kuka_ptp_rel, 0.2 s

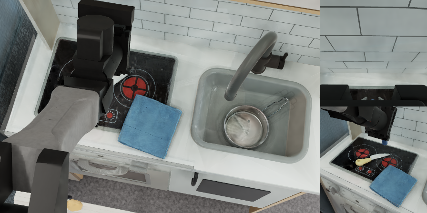R joints 2 103 54 12 1 1, 456 9 130, 81 0 -59, 0 -100 0, 18. Camera 92 -148 905, 32 6 -95, 18 -98 0

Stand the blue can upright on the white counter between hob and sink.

PTP_REL {A1 -4.04, A2 0.64, A3 1.08, A4 -0.40, A5 -1.63, A6 -1.33}
GRIP(13.1)
